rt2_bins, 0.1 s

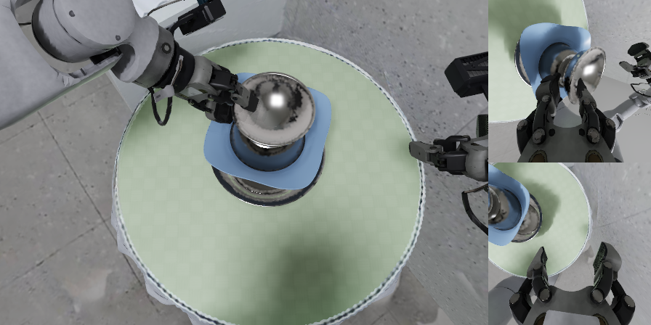R 504 -222 230, 54 25 -81, 43 -90 0, 93. L 512 68 214, 13 -67 -73, -6 -74 67, 28. Camera 242 11 715, 34 7 -94, 20 -98 0

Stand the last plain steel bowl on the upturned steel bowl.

0 128 128 128 128 128 128 58 127 136 137 128 128 128 196
